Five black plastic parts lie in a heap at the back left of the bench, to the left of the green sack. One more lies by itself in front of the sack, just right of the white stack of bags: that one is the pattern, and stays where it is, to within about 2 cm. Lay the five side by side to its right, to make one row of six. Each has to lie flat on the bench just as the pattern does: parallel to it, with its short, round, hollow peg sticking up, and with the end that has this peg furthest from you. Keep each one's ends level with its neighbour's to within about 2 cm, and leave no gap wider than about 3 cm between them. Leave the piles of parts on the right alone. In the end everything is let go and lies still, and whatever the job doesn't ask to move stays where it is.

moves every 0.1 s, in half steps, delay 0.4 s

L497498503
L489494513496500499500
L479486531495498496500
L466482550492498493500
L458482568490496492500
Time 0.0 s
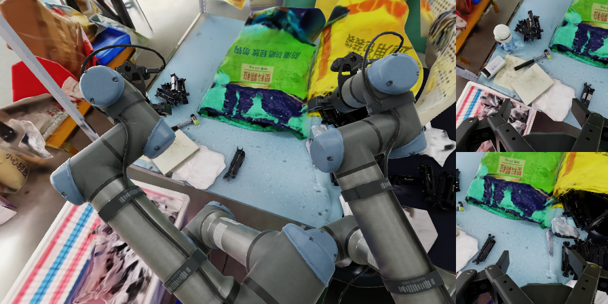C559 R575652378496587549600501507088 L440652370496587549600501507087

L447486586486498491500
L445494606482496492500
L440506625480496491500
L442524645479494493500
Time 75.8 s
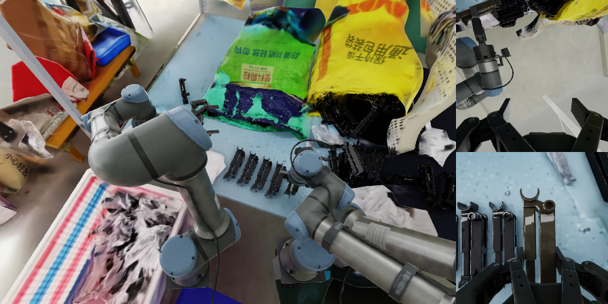C559 R566739353510597523592500461046 L494677386599486498497465594087

L476544519519526517500
L464562530527534526500
L452582541529538531500
L440600558535544540500
L427616578537546547500
L414628602541546554500
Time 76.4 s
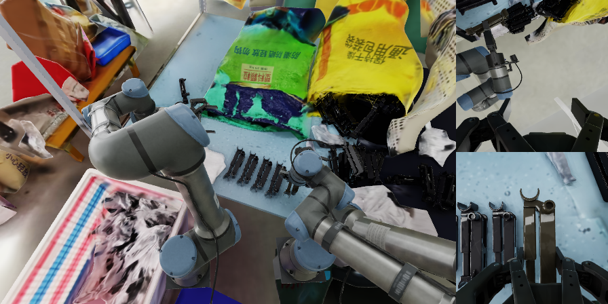C559 R566739353510597523592500461046 L490682389599495485511457590087

L403636627541544560500
L397636653543540566500
L393628677544536568500
L394612692546528569500
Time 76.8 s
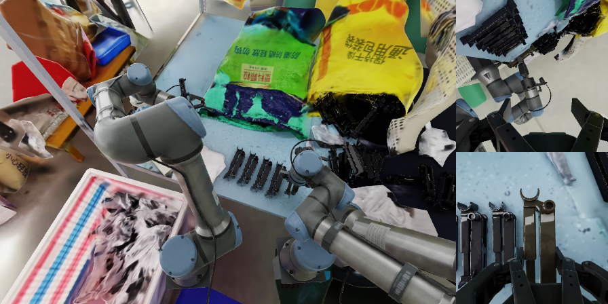C559 R566739353510597523592500461046 L479701400589526462546447571087

L398592704547522567500
L408570705546514564500
L421546699545510560500
L435526683543506553500
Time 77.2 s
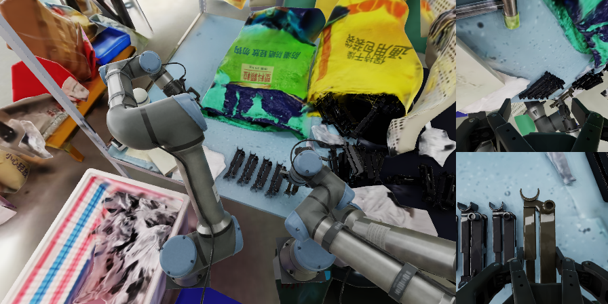C559 R566739353510597523592500461046 L460724429558569456581458542087

L449510660539502545500
L461500631533500534500
L476496595525498526500
L486496559516498516500
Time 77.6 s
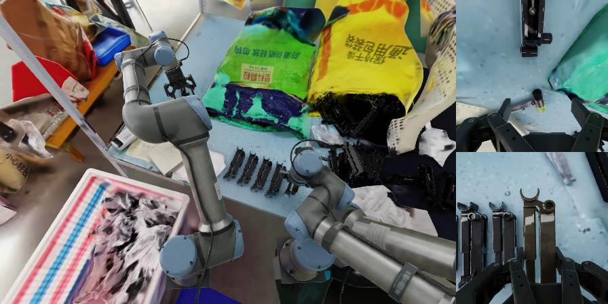C559 R566739353510597523592500461046 L443736465522595477596484525087

L496500524506498506500
L500502506
L502504501
hold
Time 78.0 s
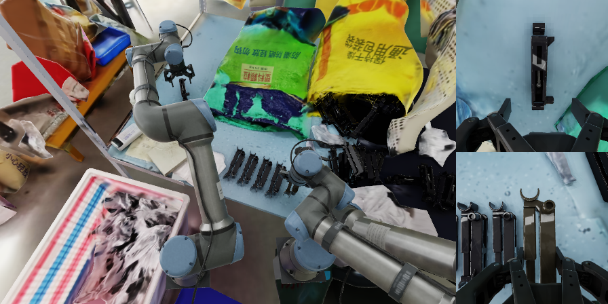C559 R566739353510597523592500461046 L436736488501600496597500523087

hold
hold
hold
hold
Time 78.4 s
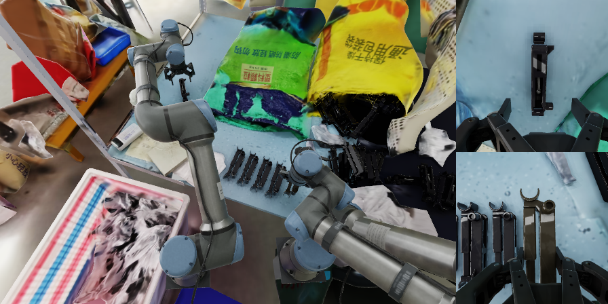C559 R566739353510597523592500461046 L436735490499600498597501524087

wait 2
R498512499504500499490 L500510500500502500466
R496524499507500498490 L500522500500502500466
R496534499509500499490 L498532499501500498467
R496532499507500498490 L498534499501500498482
R496534499509500499490 L498532499
R498522499 L498520499
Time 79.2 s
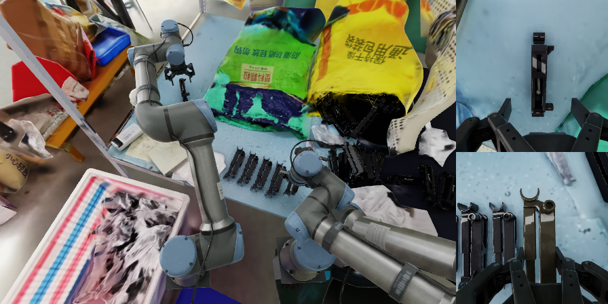C559 R565739353510596525592500461046 L436736490499600498597501523079

R500524500 L499518497
R500524500 L498516499
R501536498 L498522499
R501522498 L498512499
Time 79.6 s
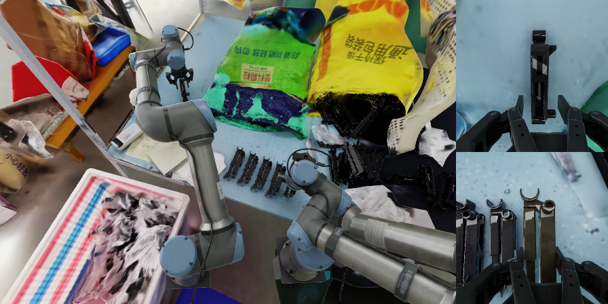C559 R565744353511595529592501461046 L436741490500600498597500523053

R501518498 L498512499
R501512498 L498512499
R501516498 L498516499
R501514498 L499518497
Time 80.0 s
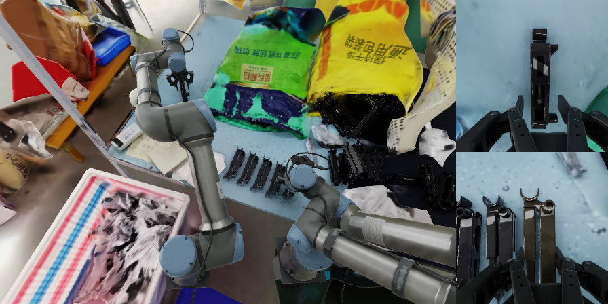C559 R565750353511595531592502461046 L436745490500600498597500523053

R501510498498500499514 L498512499500498500460
R501506498498500499508 L498506499500498500460
R501502498500500500508 L500502500500500500460
L500500500500500500462
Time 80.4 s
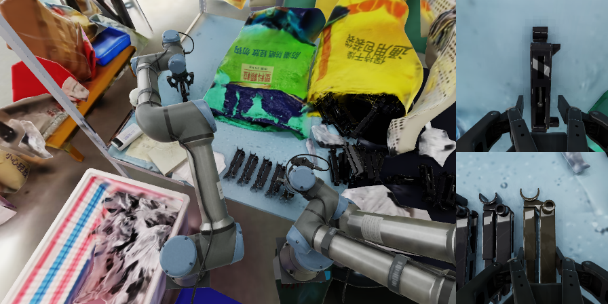C559 R565752353511595531592502461046 L436747489500600498597500523053

L500500500500500500471
L500500500500500500471
L500500500500500500471
hold
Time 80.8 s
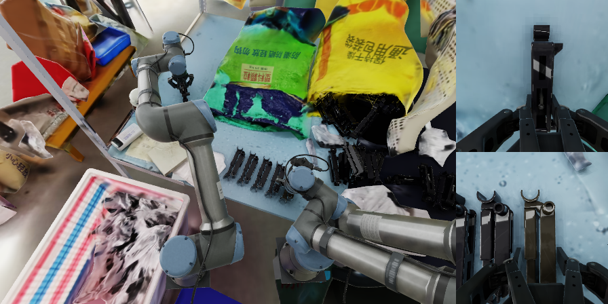C559 R565753353511595530592501461054 L436748489500600498597500523029

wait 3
R500490500 L500488500
R500482500 L500476500
R497472501 L500466500
R497472501 L499460502
R497470501 L499458502
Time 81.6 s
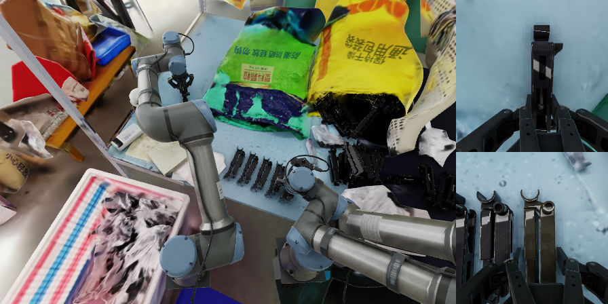C559 R565753353511595530592501461054 L436748489500600498597500524029

R499472502 L499460502
R499478502499500502517 L499474502
R499486502499500502517 L499486502
R500492500500500500516 L500492500
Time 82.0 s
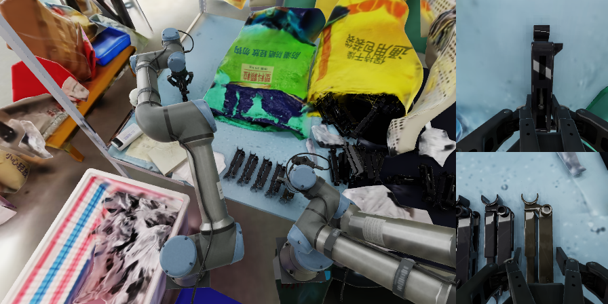C559 R565749353512595530592501461054 L436744489500600498597500524029

R497494501 L500494500
R497492501 L500494500
R497492501 L499494502
R499492502 L499494502
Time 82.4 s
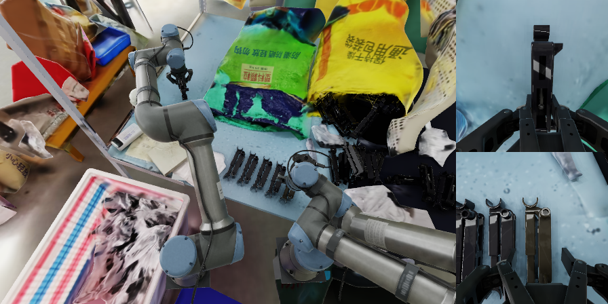C559 R565745353511595530592502461069 L436740489500600498597500524029

R499492502 L499494502
R499492502
R500492500
R499492502
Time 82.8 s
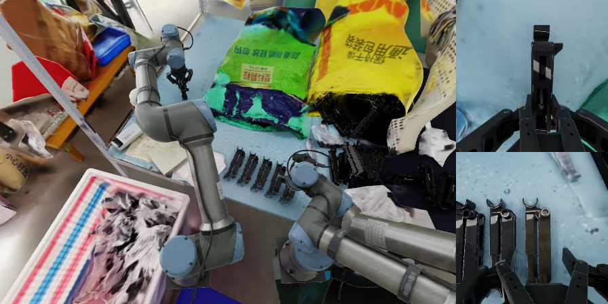C559 R565744353511595530592501461071 L436740489500600498597500524029

R497492501
R497496501
hold
hold
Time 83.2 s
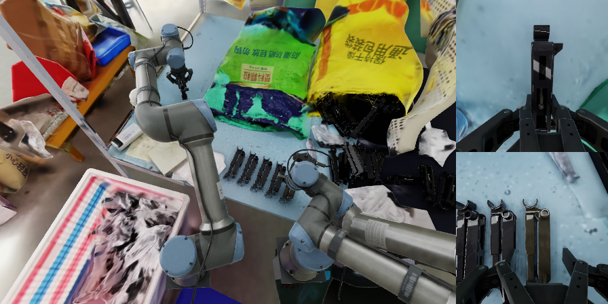C559 R565743353512595530592501461071 L436740490500600498597500524029

hold
hold
L506494494498504499490
L528478480496514501490
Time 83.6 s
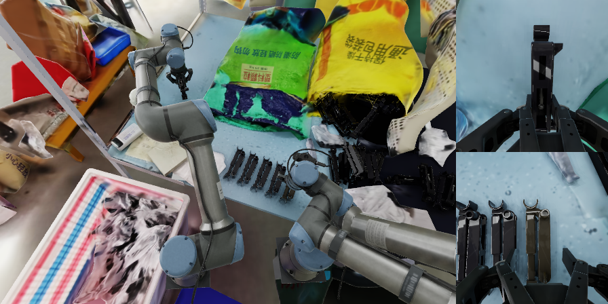C559 R565743353511595530592501461071 L436740489500600498597500523029

L559454459491528501490
L590428434486542504490
L612408409480554504490
L629392384478566503490
L637380359474574502490
L637372336472582501490
L633368317468586500490
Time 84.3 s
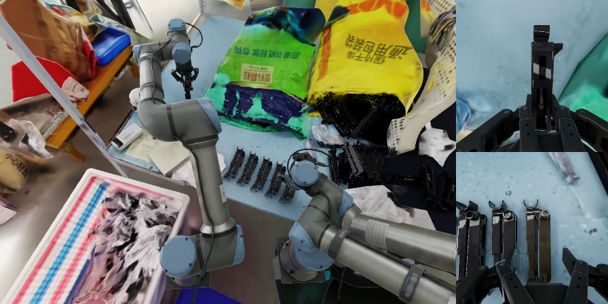C559 R565743353511595530592501461071 L447730481498600492600502505029

L621372303467588497490
L607376294465586497490
L588386293465582497490
L570396298465578497490
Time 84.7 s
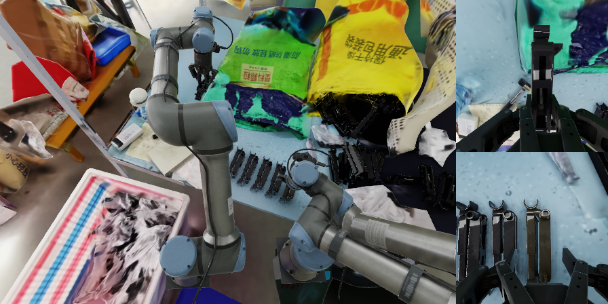C559 R565743353511595530592501461071 L472708455490597478591500459029

L552410313468572495490
L536424333470564496490
L524442362473552497490
L513458394480538497490
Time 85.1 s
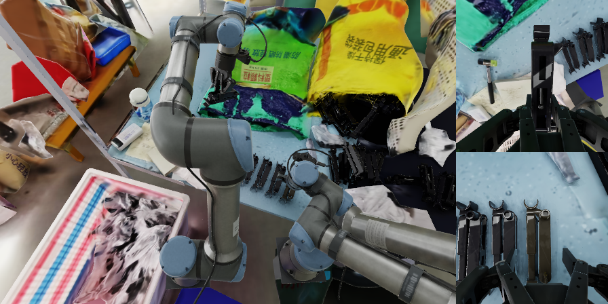C559 R565743353511595530592501461071 L490686418477591467557485419029

L508476435488524498490
L503490472494510500490
L502500494
hold
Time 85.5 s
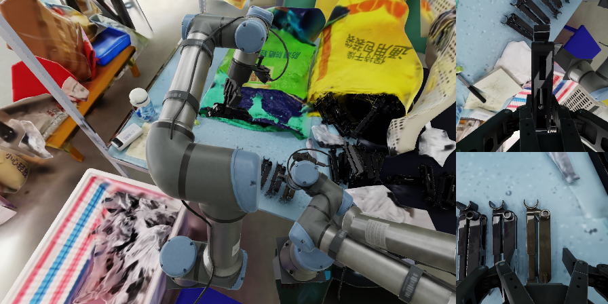C559 R565743353511595530592501461071 L497672389466586461523468408029

hold
hold
R498494506501496498500
R491482520505482491500
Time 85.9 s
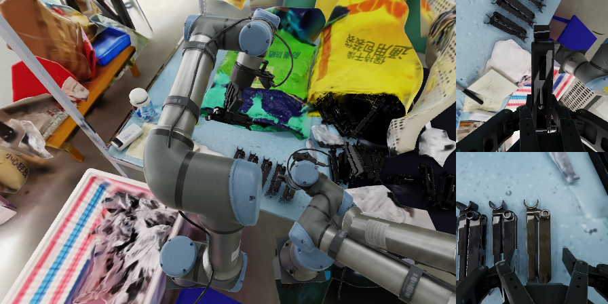C559 R565743353511595530592501461071 L497670383463584461517464408029

R478460539513462481500
R462438557523444470500
R443414567530430462500
R424394573535420455500
R406372571538412450500
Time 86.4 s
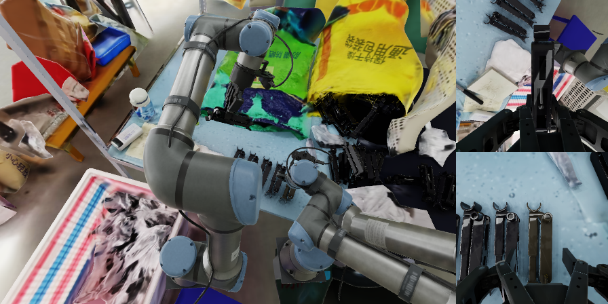C559 R564741355512594533594499467071 L497670383463584460517464408029

R389358563544412445500
R379346549546414446500
R374342533550420447500
R378344517549428451500
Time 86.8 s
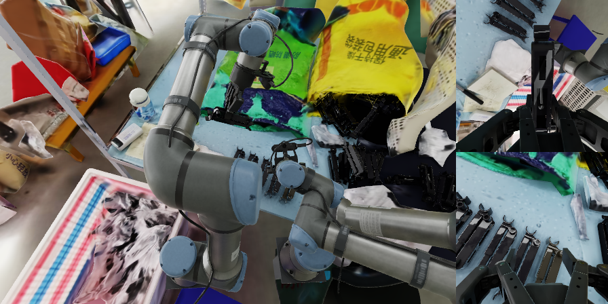C559 R553725367514582556597477509071 L497670383463584460517464408029

R386354501547438457500
R403374492540452463500
R428402488533464473500
R457440489520478484500
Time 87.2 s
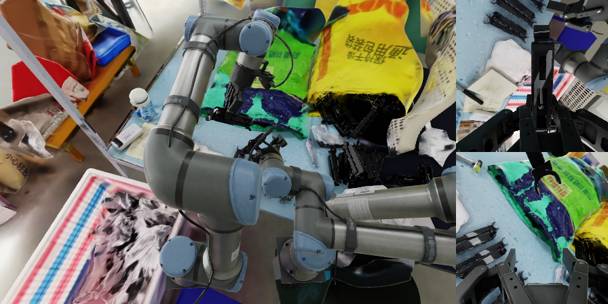C559 R531697376501558582568440542071 L497670383463584460517464408029

R481474493508490494500
R496494499
hold
hold
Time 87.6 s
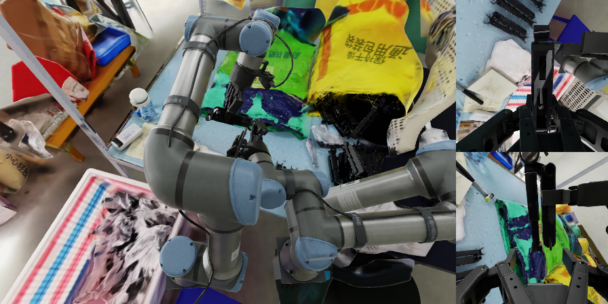C559 R514676374486538591540418540071 L497670383463584460517464408029

hold
hold
hold
hold
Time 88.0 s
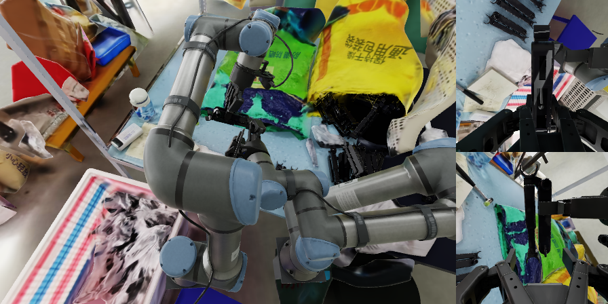C559 R513673374484536592538417540071 L498670383463584460517464408029

hold
R498500499
R497502503
R494504506
R492506510499500497500
R489506513
R490506518
R490508522
R492508523
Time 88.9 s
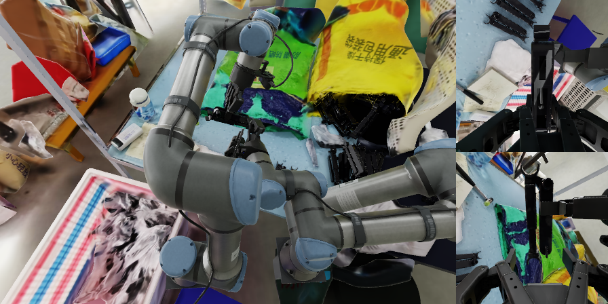C559 R512674375484536592538417540071 L497670383463584460517464408029

R495508526
R500506525
R502504526501498498500
R503504522
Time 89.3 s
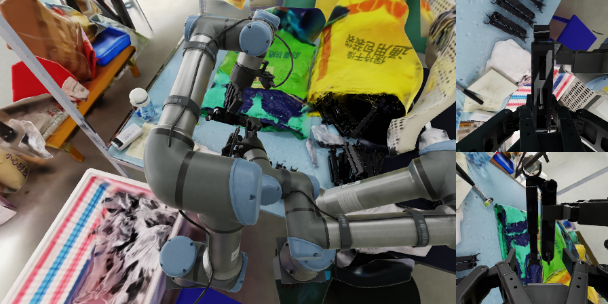C559 R511675378484537592538416540071 L497670383463584460517464408029

R505502521503498499500
R505502516
R505500510
R501500504
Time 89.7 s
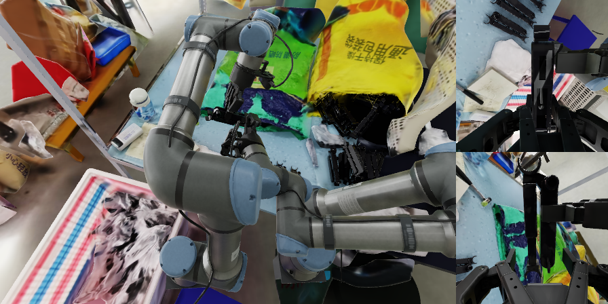C559 R510676382484537592537416540071 L497670383463584460517464408029

hold
hold
hold
hold
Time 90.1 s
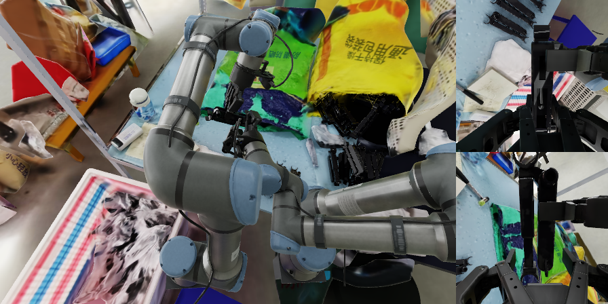C559 R511676385484536592536416539071 L497670383463584460517464408029

R500500500502500501460
R500500500502500501460
R500500500503500499460
R500500500501500498460
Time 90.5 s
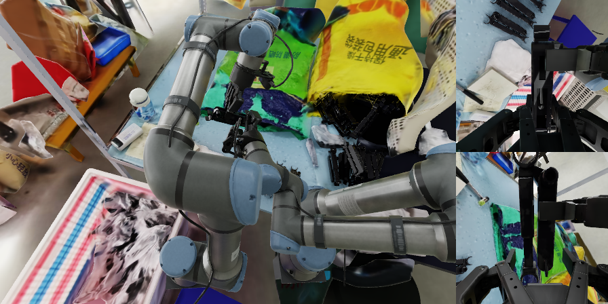C559 R511676385484536592536416539071 L497670383463584460517464408029

R500500500500500500460
R498500499500500500460
R498500499500500500460
hold
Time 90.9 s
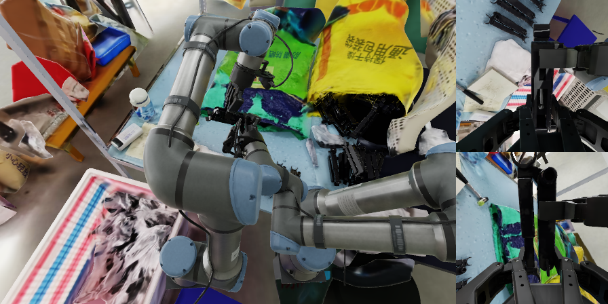C559 R511676385484535592536415539043 L497670383463584460517464408029

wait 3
L501500498500500500540
L500500500500500500540
L500498500500500500540
L500498500500500500538
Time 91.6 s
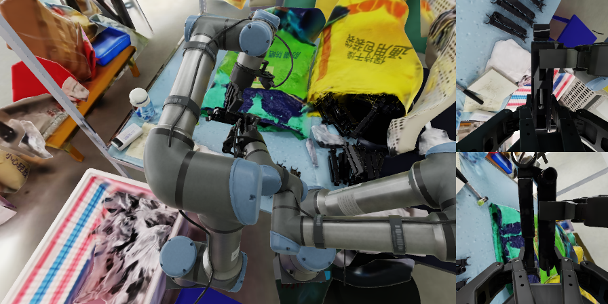C559 R511676385484535592536415538043 L497670383463584460517464408029

L499498502500500500526
L499500502503500499514
hold
hold
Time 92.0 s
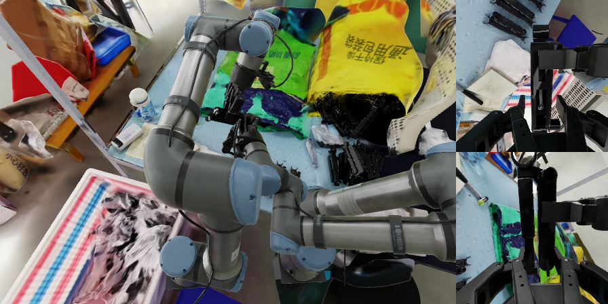C559 R511676385484535592536415538043 L498670383463584460517464408054

hold
hold
hold
hold
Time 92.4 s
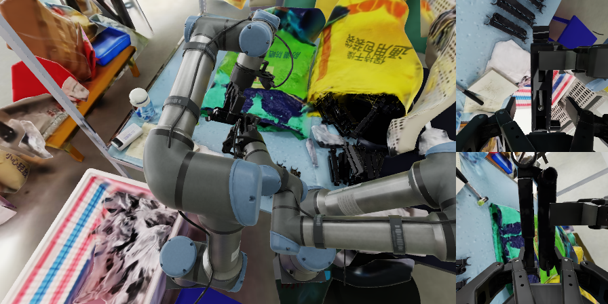C559 R511676385484535592536415539043 L498670383463584461516464408074

L504486506
L517460519
L526438530
L527446526
L514472513
L508494503
hold
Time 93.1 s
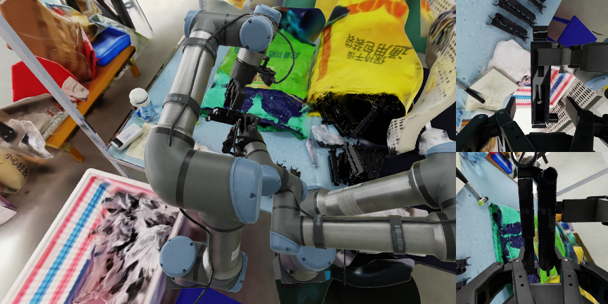C559 R511676385484535592536415539043 L499666385463585461516465408074

hold
hold
hold
hold
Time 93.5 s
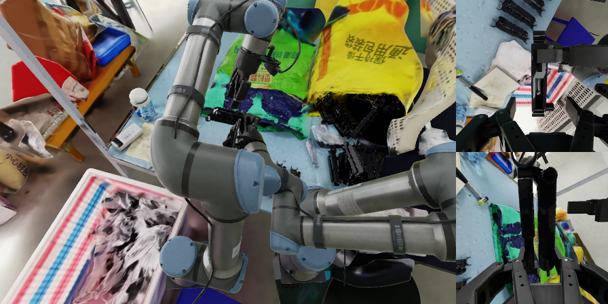C559 R511676385484535592536415539043 L501660387463585461516465408074

hold
R506506502497502501490
R521524505490506503490
R545550511480512508490
R571578514470522513490
R596604510462530519490
R618622500454540522490
R635636483449550527490
R649642460443560531490
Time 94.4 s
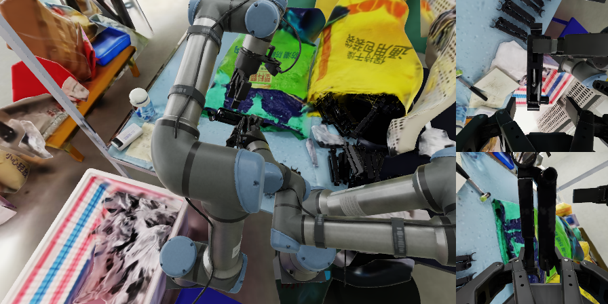C559 R514680386486539591539418542042 L502660387463585461516465408074

R654644434441570535490
R649638410440578539490
R636628388440584539490
R620612372443588537490
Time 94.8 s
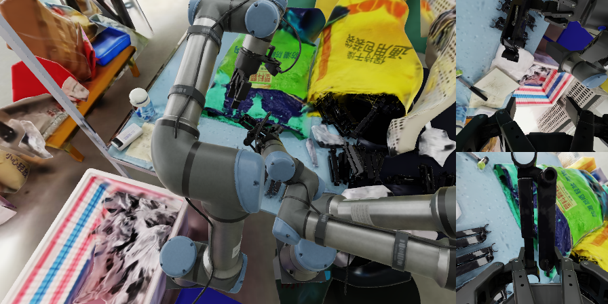C559 R534700387498562579560438550042 L502660387463585461516465408074

R597594364448588535490
R573574367453584532490
R550556378459576528490
R531540397465564522490
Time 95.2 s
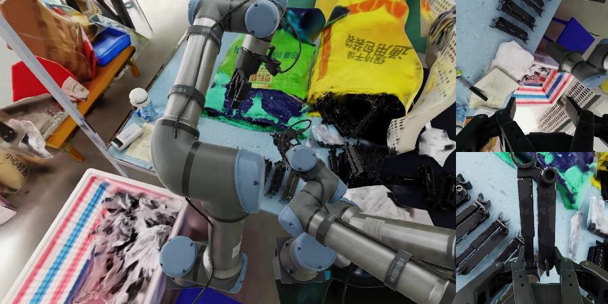C559 R563728369511590543594476526042 L502660387463585461516465408074

R519528420473550516490
R509516450484530509490
R506508477494514504490
R503504492
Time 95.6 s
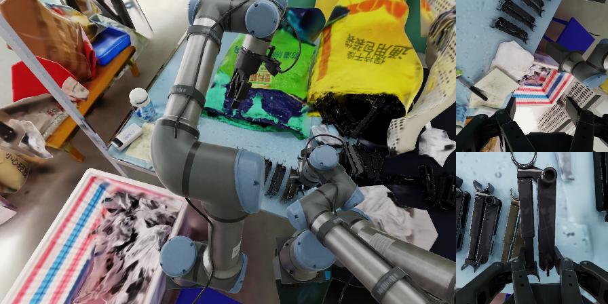C559 R575741346505599510598497479042 L502660387463585461516465408074

R501502496
R501502498
hold
hold
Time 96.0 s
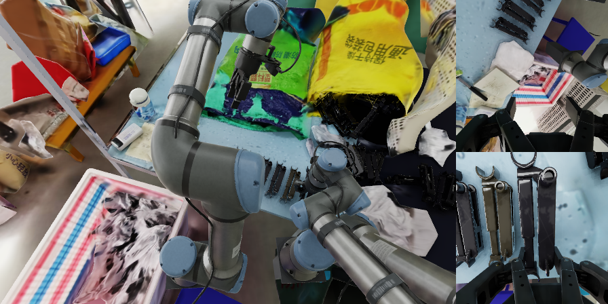C559 R577743338500600500592500462042 L502660387463585461516465408074

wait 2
R501514498
R498526499499504502490
R496534499
R494532500501506503490
R496524499
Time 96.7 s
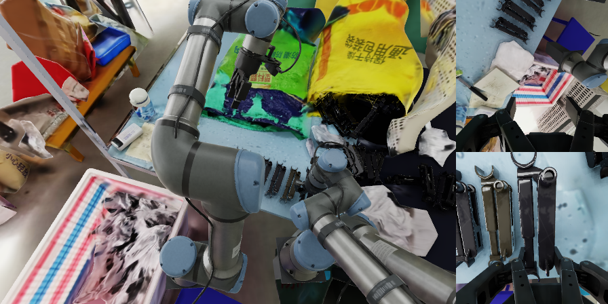C559 R577743338500600500592500461042 L502660387463585461516465408074

R498518499
R500514500
R500514500
R500514500
